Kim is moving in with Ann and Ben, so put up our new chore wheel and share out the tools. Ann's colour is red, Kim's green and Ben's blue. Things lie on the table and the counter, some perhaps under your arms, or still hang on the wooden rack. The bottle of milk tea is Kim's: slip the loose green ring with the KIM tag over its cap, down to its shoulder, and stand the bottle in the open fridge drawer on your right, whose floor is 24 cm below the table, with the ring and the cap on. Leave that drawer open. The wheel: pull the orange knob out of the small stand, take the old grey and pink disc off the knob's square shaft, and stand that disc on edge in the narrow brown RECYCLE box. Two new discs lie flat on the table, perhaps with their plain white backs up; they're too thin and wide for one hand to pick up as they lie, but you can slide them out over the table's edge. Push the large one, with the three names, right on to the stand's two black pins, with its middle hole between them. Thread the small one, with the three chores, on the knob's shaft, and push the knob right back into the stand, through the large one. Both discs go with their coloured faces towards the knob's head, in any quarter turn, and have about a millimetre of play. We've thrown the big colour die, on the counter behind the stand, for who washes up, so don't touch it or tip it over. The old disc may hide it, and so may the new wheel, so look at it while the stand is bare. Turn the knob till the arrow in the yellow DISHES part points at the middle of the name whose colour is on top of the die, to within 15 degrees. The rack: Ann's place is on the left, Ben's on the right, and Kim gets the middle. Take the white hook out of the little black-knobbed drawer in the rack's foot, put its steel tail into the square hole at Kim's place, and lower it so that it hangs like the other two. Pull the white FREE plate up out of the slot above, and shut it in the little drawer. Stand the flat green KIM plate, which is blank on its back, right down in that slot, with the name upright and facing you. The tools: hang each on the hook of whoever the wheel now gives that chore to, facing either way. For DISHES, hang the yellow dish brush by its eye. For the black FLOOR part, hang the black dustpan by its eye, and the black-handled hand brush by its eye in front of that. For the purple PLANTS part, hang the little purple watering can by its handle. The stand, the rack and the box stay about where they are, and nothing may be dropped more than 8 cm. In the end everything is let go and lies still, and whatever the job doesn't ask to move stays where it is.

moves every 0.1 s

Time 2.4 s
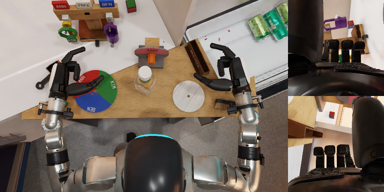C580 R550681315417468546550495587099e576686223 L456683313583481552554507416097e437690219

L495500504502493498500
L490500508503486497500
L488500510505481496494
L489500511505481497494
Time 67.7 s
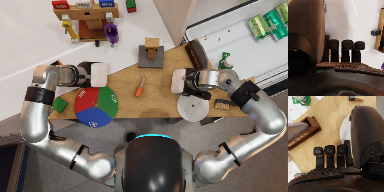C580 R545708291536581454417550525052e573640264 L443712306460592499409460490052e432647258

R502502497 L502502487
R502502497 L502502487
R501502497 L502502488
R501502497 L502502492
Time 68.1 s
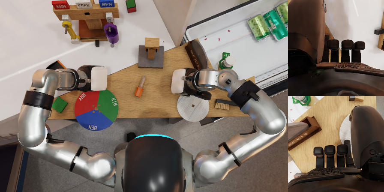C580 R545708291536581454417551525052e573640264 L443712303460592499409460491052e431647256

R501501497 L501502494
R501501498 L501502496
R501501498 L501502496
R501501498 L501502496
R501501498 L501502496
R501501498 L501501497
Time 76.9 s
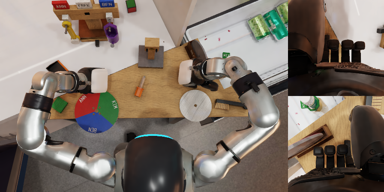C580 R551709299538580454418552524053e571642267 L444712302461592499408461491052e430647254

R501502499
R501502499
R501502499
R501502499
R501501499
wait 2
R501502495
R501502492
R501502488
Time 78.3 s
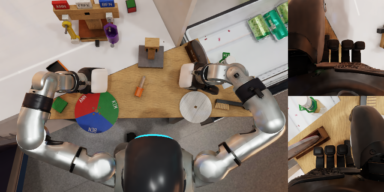C580 R552709296536582455418551527053e573641264 L444712302461592499408461491052e430647254

R500502486497498500500
R500502485497498500500
R500502486497498499500
R499502489497498499500
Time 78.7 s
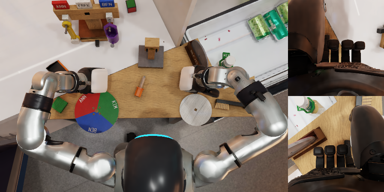C580 R552709294536581455418551526053e574641262 L444712302461592499408461491052e430647254

R499502491497499500500
R499502492497499500500
R500502492497498500500
R500502493497498500500
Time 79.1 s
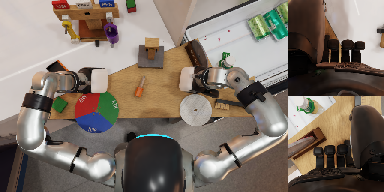C580 R552709293536581454418551527053e575641262 L444712302461592499408461491052e430647254

R500502493497498500500
R499502494
R499502494
R499501495
R500502495
R500502495
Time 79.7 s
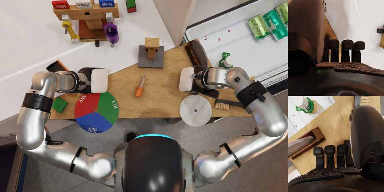C580 R552709293537581454418551526053e574641262 L444712302461592499408461491052e430647254

R500501496
R500501496
R500502496
R500501497
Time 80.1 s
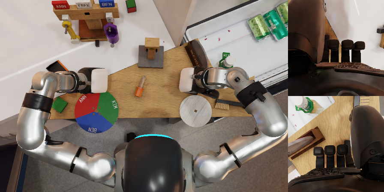C580 R552709293537581454418551525053e574641262 L444712302461592499408461491052e430647254

R500501497
R500501497
R500501497
R500501497
R500501498
R500501498
R500501498
R500501498
R500501498
R500498502 L500498502
R500494505 L501495505499500502500
R499482505500500502500 L505483503499500499500
R497472505500501504500 L509472502500498496500
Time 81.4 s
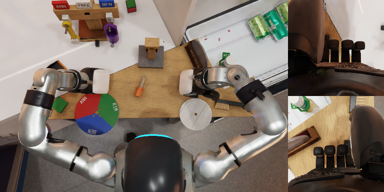C580 R552707290538578450417553519053e574641263 L446710300461592495408461496053e431646256

R492474508501502511496 L520475499500496489500
R487483507499503518500 L531485497498494483500
R490490508500503515500 L525492499499495486500
R490491508501503516500 L522492500499493485496
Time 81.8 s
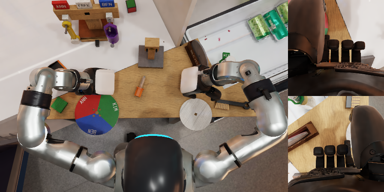C580 R550703289526580446410541517053e574641262 L454706296475596488403475495053e431645255

R490491508501503519500 L522492499498491483500
R489491507500505523500 L523491497496489479500
R491490508501505523500 L521490497496488479500
R493491509502507523500 L515489497495487479500
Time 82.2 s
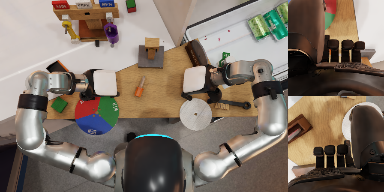C580 R547703287504580440403518518053e576645262 L461706291498598478401495487053e430646253

R495491509502507523500 L513488496494487480500
R497490509503509523495 L509488497493486481500
R498489509503509522495 L506488497493485482500
R499489507505512521500 L502489497492484483500
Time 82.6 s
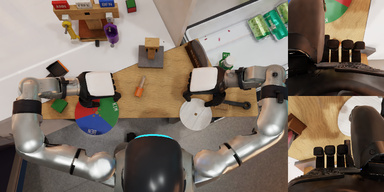C580 R546703286478575438404494527050e577650262 L465704286523592468405514472053e428648251

R501490509504507514500 L500491502496488489500
R503491506503505515500e496491503 L499491503496488489500
R506495501501506516500e498497503 L497491501494487488494
R513500494499511517500 L495491498491484486494
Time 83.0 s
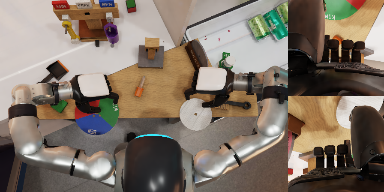C580 R546702284457568440410474535050e578651261 L465703282540584462412523459051e427649249

R512497496502513518495 L493490498490483486500
R509495501505512518495 L491491498490483486500
R508495501506513517500 L490492497489481489500
R507495503507509510500 L491493499493489491500
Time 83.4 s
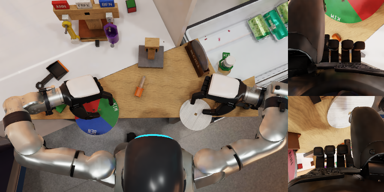C580 R548703280435554446424459550044e581655256 L463702279558571461425527439050e426651246

R507494502507510510500 L491492496492491490500e494517486
R506493501508512512500 L490490496491491488500e494524485
R509493498508515514500 L491475508498487485500
R509489501511516514496 L489470514501487488500
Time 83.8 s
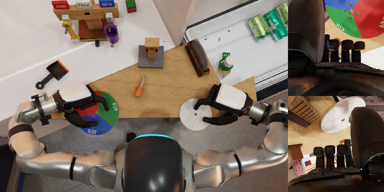C580 R550704274420541457441451564043e584659246 L460702274572555457438523425050e425657242

R509486504512517513500 L486481502494486490500
R510486502513518510500 L484488496489485490495
R511487501512519507500 L482493492486485491495
R510489498512520505500 L482494492484486492500
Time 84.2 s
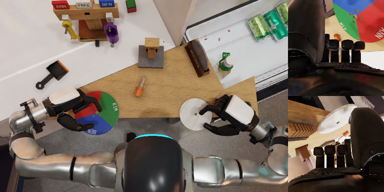C580 R552704269407530479465443574040e586662233 L456699271584539463453519414045e424657239

R509492498512521504500 L481495492483486493500
R508494496511522501494 L481496492481486492500
R508495495511522499494 L481496492481486492500
R507496495511522496500e490490461 L481492498484486492500
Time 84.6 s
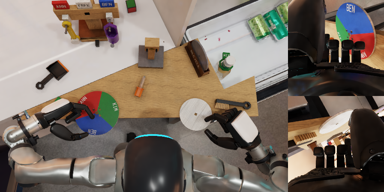C580 R554703263403525507489438578034e584658220 L451700264593522470469499405045e424658234

R507498495511521494500e485495457 L482488503487487493500
R506500493510520490500 L482491501486488493495
R505502492509519488500 L483494498484488493495
R503505492509518485500 L483497496482488492500
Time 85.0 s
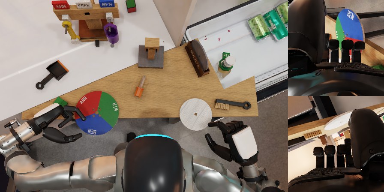C580 R555704259411529535506432573034e577657204 L445699262598510481483484403041e424659230

R502507492509517484500e465505459 L483498494481488492500
R498510491508515482500e460509461 L483499494480487492500
R497511491507513481500 L483501493479487492500
R494513493506510479500 L484502493480487492500
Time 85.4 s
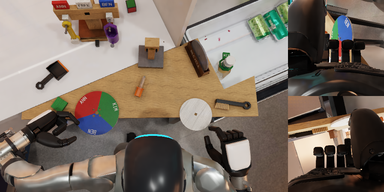C580 R554706256426538556509423564034e564660192 L441699259600498495495464407041e424659227

R494514495507510479500 L484503492480487492500
R491515498507509479500 L486504491479487492495
R490514500507506480500e466518490 L488505491480489493495
R491510501505503483500e473515495 L491504493484492495500
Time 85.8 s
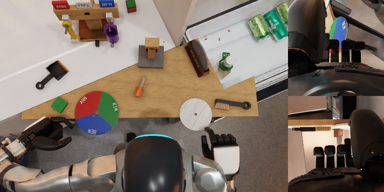C580 R552711256442545568501417556034e553665187 L437700257599490511504448415036e424660224

R493508501504501486500 L493505494487494496500
R495507502503500488500 L495505494488495496500
R495506503504501489500 L496505493488495496500e501502492
R494507502503501490500 L496505493488495496500e501502491
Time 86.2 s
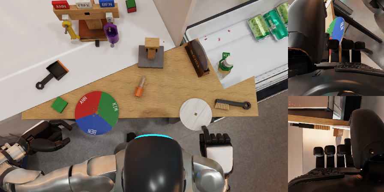C580 R550714258449548571492415552034e548670187 L436701256597487519507439421036e424661223

R494507502503501490500 L495504495489495497500
R494506501502501491500 L496502498491497498500
R496503500501500494500 L497503496493498499500
R497501499500499496500 L498502497495499499500
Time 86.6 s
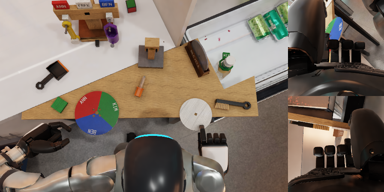C580 R549715258453549573488414550033e545672187 L435701255596486523508435424036e425661222

R498500499500499497500 L498502497495500500500
R498500499 L498502497495500499500
L499502497495500499500
R498499499 L500501498496500500500
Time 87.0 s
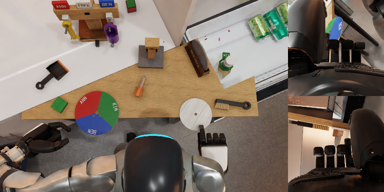C580 R549716258453550573487414550033e545672187 L434701255596486523508433426036e425661222

L500501498
hold
hold
hold
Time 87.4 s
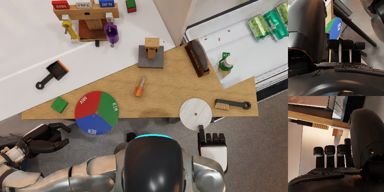C580 R548715258454550573485414550033e545672187 L434701255596487523508432427036e425661222

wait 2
L499499499498495494500
L498498498496490488500
L497498498495485483500
L497498499494484483500
